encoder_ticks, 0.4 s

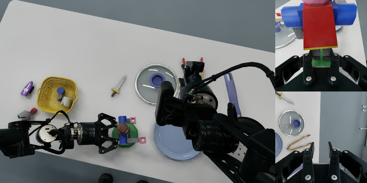R joints 132 -28 -36 105 -102 32 -1, 458 -104 348, 68 18 -71, 72 1 69, 37. L joints -51 24 21 -74 -59 -23 6, 310 44 54, 24 -84 -49, -97 -24 -6, 43. Camera 205 -28 992, 27 5 -96, 19 -98 0
3555,1730,1636,3245,892,2416,2036,37,1464,2316,2286,1209,1375,1785,2121,43

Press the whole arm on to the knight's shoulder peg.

3555,1730,1636,3245,892,2416,2036,37,1485,2290,2285,1263,1377,1759,2139,0
